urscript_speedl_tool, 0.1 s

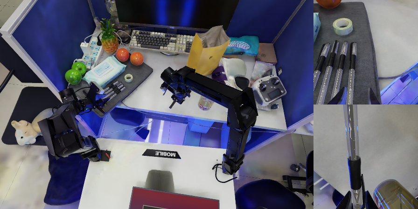R 136 799 469, 18 95 26, 60 -32 73, 14. L -243 807 476, 64 46 61, 69 -1 -72, 23. Camera 894, 1 88 47, 100 -1 0

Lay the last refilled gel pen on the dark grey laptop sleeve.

speedl(in_tool([0.025, 0.015, -0.046, -0.04, 0.21, -0.48]), a=5) # right
rq_move(255) # right
speedl(in_tool([0.089, 0.093, 0.065, -0.43, 0.33, 0.12]), a=5) # left
rq_move(187) # left
